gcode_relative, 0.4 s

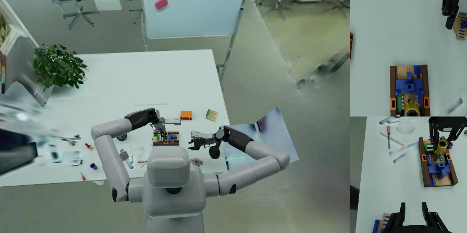R 332 -133 119, 9 69 -71, 99 -13 0, 31. L 439 35 95, -2 -25 -97, -100 7 0, 28. Camera -170 4 1345, 51 -3 -86, -6 -100 0

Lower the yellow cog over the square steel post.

T1 G91 G1 X0.0 Y0.0 Z0.0 A0.0 B0.0 C0.0 S32.2
T2 G91 G1 X0.9 Y0.5 Z-10.3 A0.0 B0.0 C0.0 S0.0
